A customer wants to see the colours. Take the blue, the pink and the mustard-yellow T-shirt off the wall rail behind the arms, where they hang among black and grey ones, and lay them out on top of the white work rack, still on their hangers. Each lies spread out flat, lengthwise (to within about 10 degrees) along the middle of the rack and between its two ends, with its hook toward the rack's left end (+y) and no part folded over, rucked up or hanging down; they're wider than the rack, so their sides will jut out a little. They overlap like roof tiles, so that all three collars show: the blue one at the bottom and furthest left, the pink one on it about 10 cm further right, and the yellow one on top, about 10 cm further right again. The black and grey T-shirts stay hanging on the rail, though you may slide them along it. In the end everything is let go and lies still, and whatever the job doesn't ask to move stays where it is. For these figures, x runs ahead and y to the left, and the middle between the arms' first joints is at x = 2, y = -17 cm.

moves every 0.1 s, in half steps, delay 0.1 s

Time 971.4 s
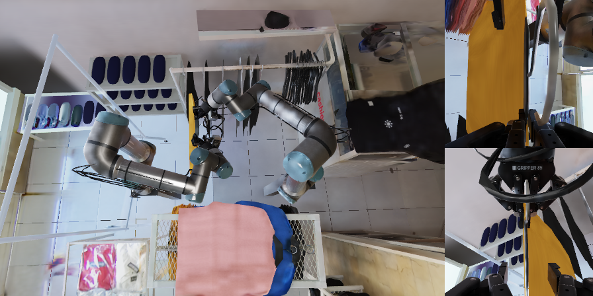C575 R464805343457558569582557503053 L459810369444581486418443497007

R518470471498498500500
R516466473
R515462477497498497500
R515460477
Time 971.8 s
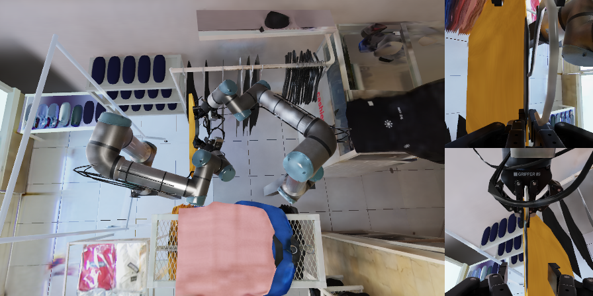C575 R466801339456558569582557503053 L459810369444581486418443497007

R515460477
R515458477497498495500
R517458477
R512468482
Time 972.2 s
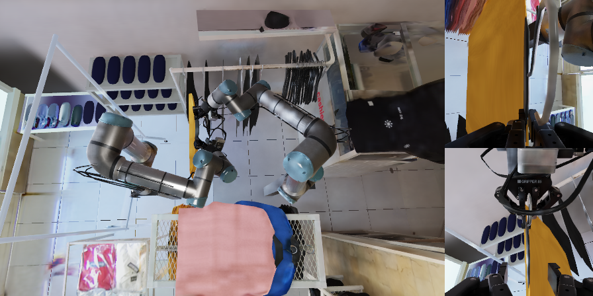C575 R468796337457560568583556503053 L459810369444581486418443497007

R508466491497496495500
R502466500497496495500
R498460508495494495500
R495458513495494493500
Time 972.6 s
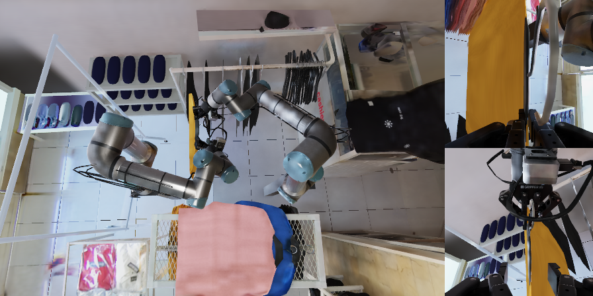C575 R469793335457561567583555503053 L459810369444581486418443497007

R495454515493494492500
R494454517493494492500
R494452517494494491500
R495460515495494493500
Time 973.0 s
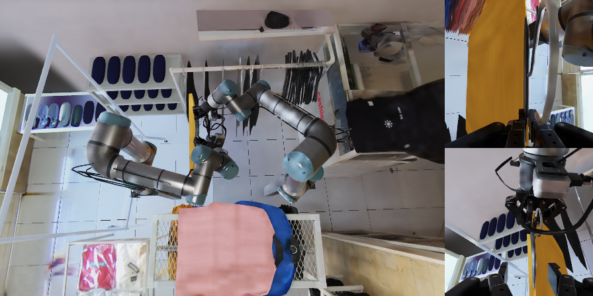C575 R469787337458564564585552504053 L459810369444581486418443497007

R493460515495494493500
R490462516495494493500
R488460518493494492500
R485458521494496491500
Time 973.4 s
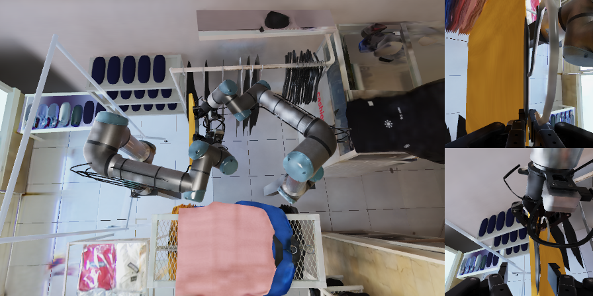C575 R468782339458566562587550505053 L459810369444581486418443497007

R485458521494496491500
R485456521494496491500
R485456521494494491500
R486460519495494493500
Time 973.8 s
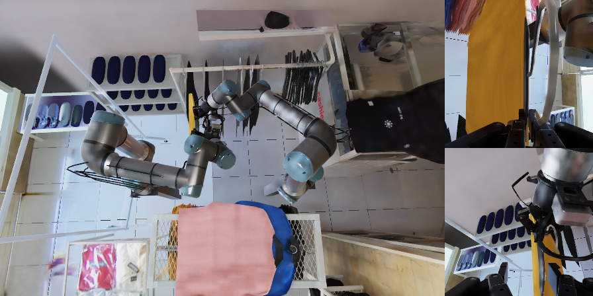C575 R467778341460569560588547505053 L459810369444581486418443497007

R486460519495494493500
R483460521495494493500
R481460521496494491500
R481458521496496491500
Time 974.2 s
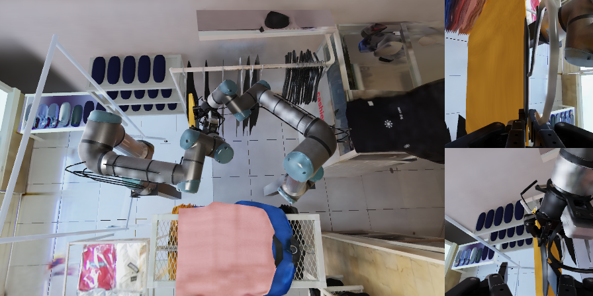C575 R465773343460571558589544506053 L459810369444581486418443497007

R481458521496496491500
R479458520494496491500
R479458522494494491500
R482464519495496493500
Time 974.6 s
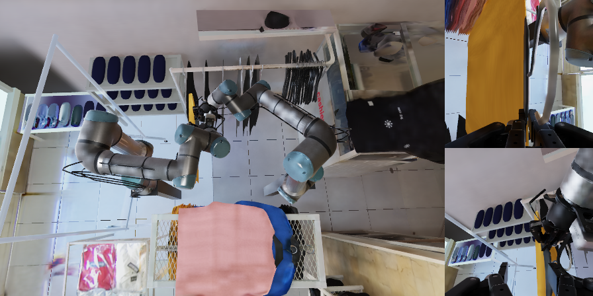C575 R463768346462574556591541507053 L459810369444581486418443497007

R482464519495496493500
R480464518495496493500
R478462518495496493500
R477460520496496491500
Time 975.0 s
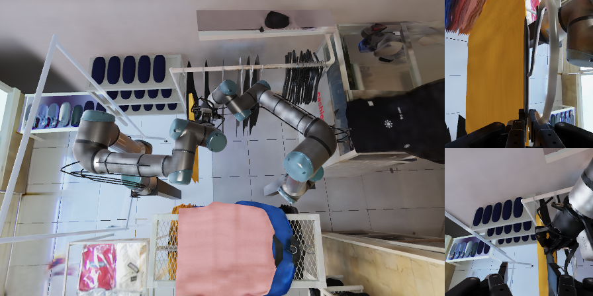C575 R461764348464576554592538508053 L459810369444581486418443497007

R475460519496494491500
R475460519496494491500
R475460519496494491500
R481468514497496493500
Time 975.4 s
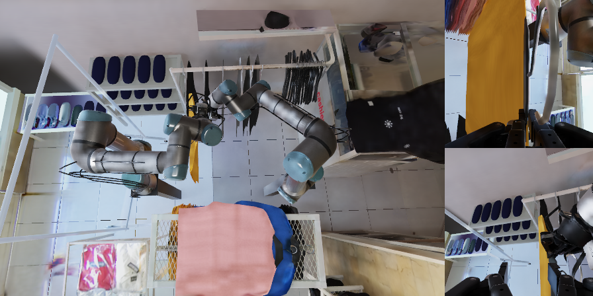C575 R459760350465578552593535509053 L459810369444581486418443497007

R464446523496494489500 L508456483499500516493
R448422534494492482500 L515414466500500531493
R428404540492490478500 L523372450498500547493
R415392545493490476500 L527344440498500555493
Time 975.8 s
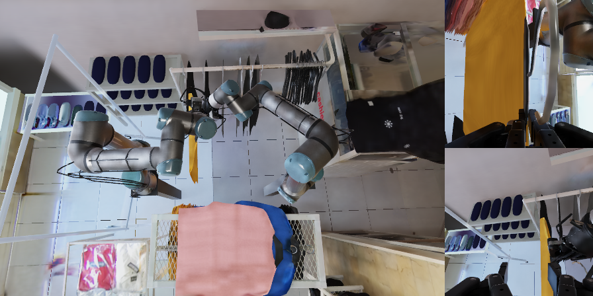C575 R455753353468581549595531511053 L460806367440578485421439497007

R407388543493490474500 L531330433497500561493
R426414531496492481500 L525366448498500547493
R422416528496492481500 L528364447498500549493
R419418526496492481500 L528360445497500551493
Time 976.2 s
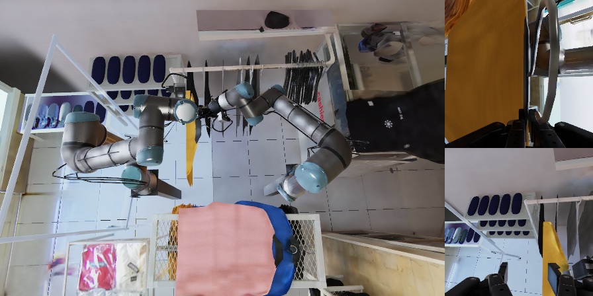C575 R445741358474585546597522514053 L463788360423562485437422498007

R411412526496490479500 L531346439498500555493
R422424522498492481500 L526366446498500549493
R435440517499494485500 L522390456498498538493
R450456512499496487500 L518418465500498531493
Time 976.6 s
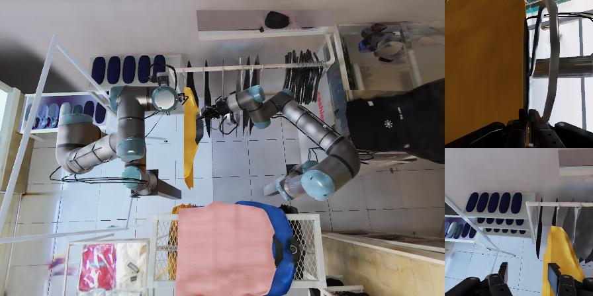C575 R436731361480587544598514517053 L466771354412545485455411499007

R459466508500496492500 L514436472499498522493
R466472505500498492500 L513444478500500520493
R469476503499498494500 L510450480498500518493
R471476504499498494500 L510452482498500518493
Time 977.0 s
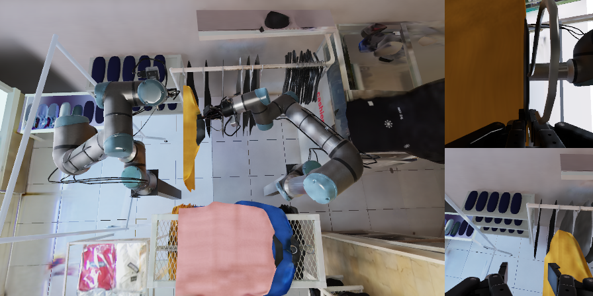C575 R431726362483588544598510518053 L468762350408535484465406499007

R472478504499498494500 L510454482499500516493
R472478504499498494500 L510456484499500516493
R472478504499498494500 L510454482499500516493
R471478502499498494500 L510454482499500516493
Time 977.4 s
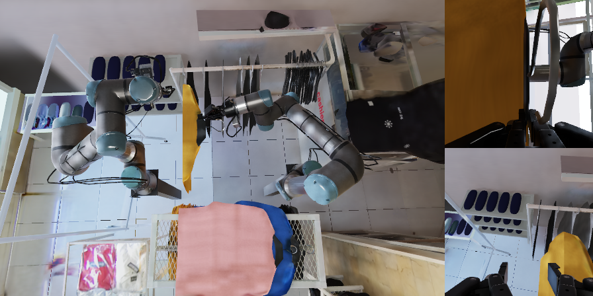C575 R427724363485589544598507519053 L469757348405528484472404499007

R471478502 L510454482501500516493
R471478502499498496500 L510454482501500516493
R471478504499496496500 L510454482501500516493
R471478504499496494500 L510454482499500516493
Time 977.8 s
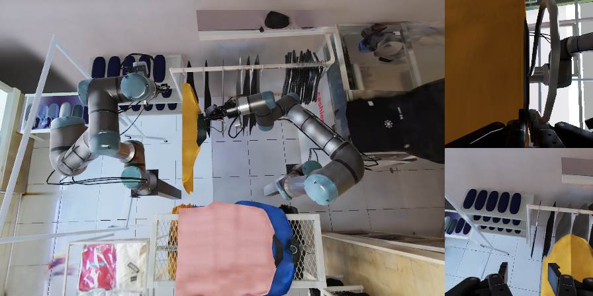C575 R424721363487589543598505519053 L470751346404521484478402499007

R472480504499496494500 L508456483499500516493
R473480502501498494500 L508458483499500516493
R475482503 L507462485499500514493
R477482501501498496500 L507466487499500512493
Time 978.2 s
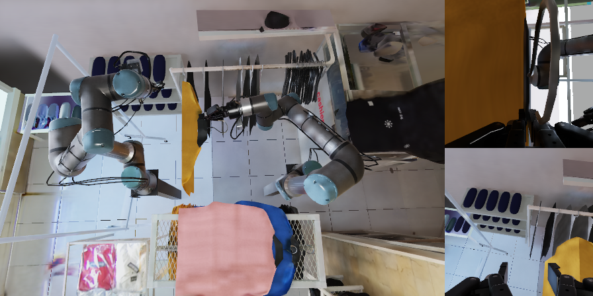C575 R421719363488589543598503521053 L471745344402515484485401499007

R479484502 L506468489499500512493
R481486502 L506472489500500510493
R483488503499498496500 L506474491500500510493
R483488503 L504476493498500508493
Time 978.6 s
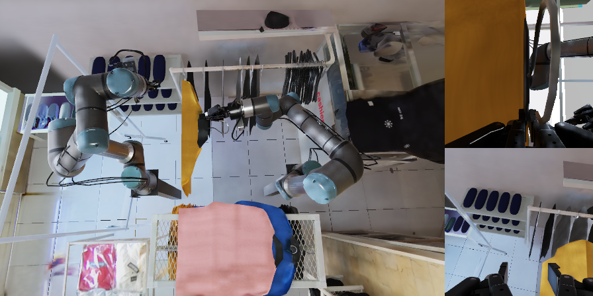C575 R419717364489589543598502521053 L472742342402510484490400500007

R485490501 L504478493498500508493
R487490501 L503480495499500506493
R489490502 L503482495499500506493
R489492502 L503484495
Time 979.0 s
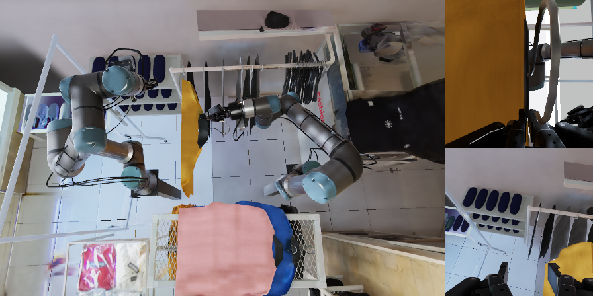C575 R417716364490590543598501522053 L472739341402507484493400500007

R490492500 L503484497501500506493
R492494500500500498500 L503486497
R492494500 L503488497
R492494500 L501490496
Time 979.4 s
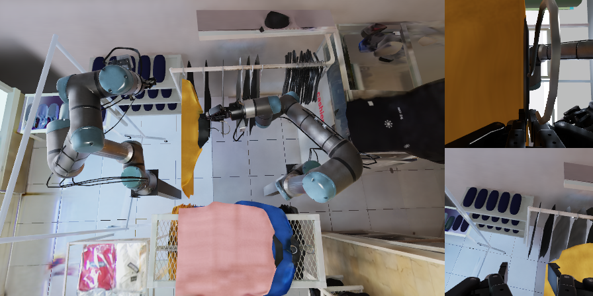C575 R416715364490590543598500522053 L473737341401504484495400500007

R492494500 L500490498499500504493
R494494501 L500490498
R494496501 L500490498
R494496501500498498500 L500492498
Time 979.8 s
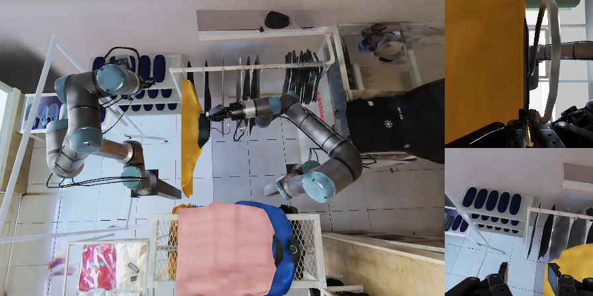C575 R416714364491590543598499522053 L473736340401503484497400500007

R494496501 L500492498500500502493
R494496501 L501492496
R494496501 L501492496499500504493
R494496501 L501490496
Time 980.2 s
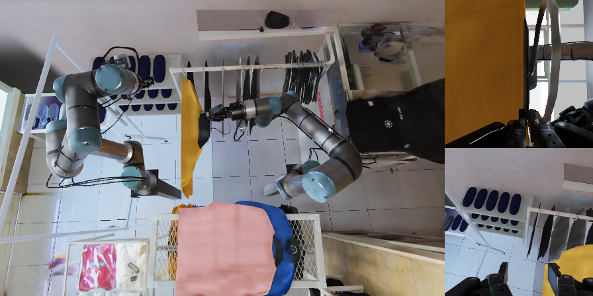C575 R415714364491590543598499522053 L473735340401502484498400500007

R494496501 L501490496
R494496501 L500492498
R496498501 L500494500
hold
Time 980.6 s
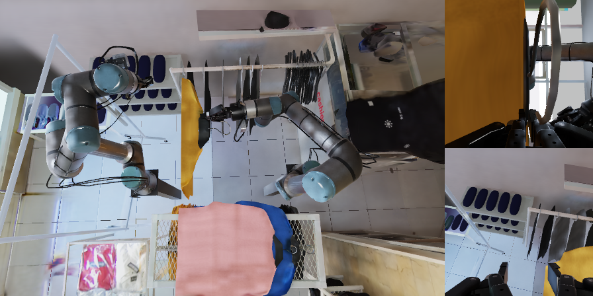C575 R415714364491590543597499523053 L473734339401501484499400500007

hold
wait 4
L497500497
L482500488
L461498471
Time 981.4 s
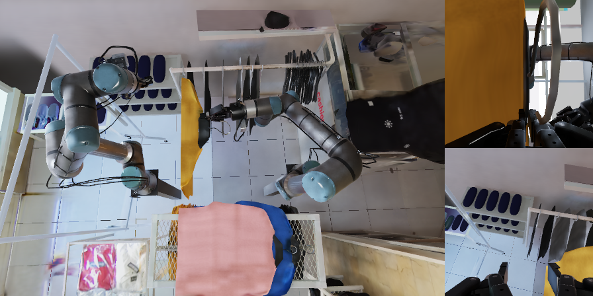C575 R414713364491590543597499522053 L473734340401501484499400501007

L435496449
L408494425498500500493
L385492398497500497493
L365492367
